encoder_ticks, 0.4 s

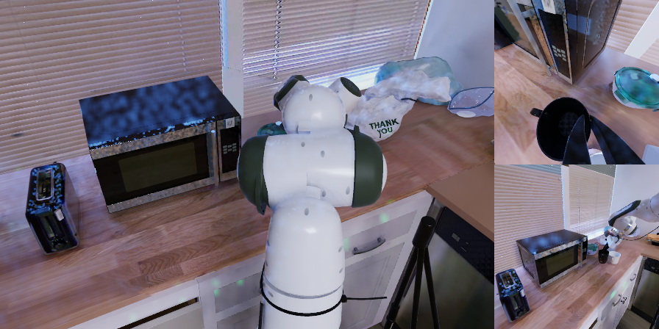R joints -19 20 -18 -101 42 124 -49, 615 -328 115, 41 28 -87, 57 -82 0, 8. Camera -191 181 848, 71 -34 -62, -43 -90 0
1832,2278,1839,897,2529,3464,1490,8

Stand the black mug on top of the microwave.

1834,2270,1839,886,2526,3469,1491,1
